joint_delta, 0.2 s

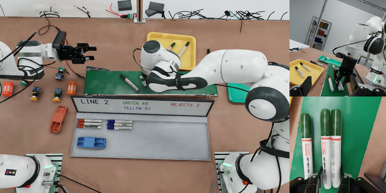R joints 20 36 30 -100 -23 130 137, 455 -48 96, -1 -1 -100, -98 -22 1, 34. L joints -5 26 3 -119 -92 90 125, 547 228 257, -1 -100 0, -94 1 35, 76. Camera 7 3 1092, 34 -3 -94, -1 -100 3

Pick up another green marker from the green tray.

R507514494510492511506467 L500500500500500500500501
